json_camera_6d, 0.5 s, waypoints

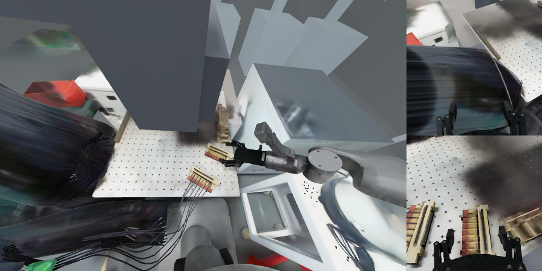R 89 64 440, -83 -8 55, 41 -76 51, 69. L -519 62 159, 25 -32 91, 91 40 -11, 70. Camera 453, 11 -52 -85
{"right": {"position": [0.089, 0.064, 0.440], "rotation": [-0.373, -0.649, -0.663, 0.406, -0.757, 0.512], "gripper": 0.069}, "left": {"position": [-0.519, 0.062, 0.159], "rotation": [0.326, -0.861, -0.389, 0.911, 0.397, -0.114], "gripper": 0.070}}

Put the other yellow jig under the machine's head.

{"right": {"position": [0.077, 0.079, 0.473], "rotation": [-0.374, -0.651, -0.660, 0.407, -0.755, 0.515], "gripper": 0.070}, "left": {"position": [-0.519, 0.062, 0.159], "rotation": [0.326, -0.861, -0.389, 0.911, 0.397, -0.114], "gripper": 0.070}}
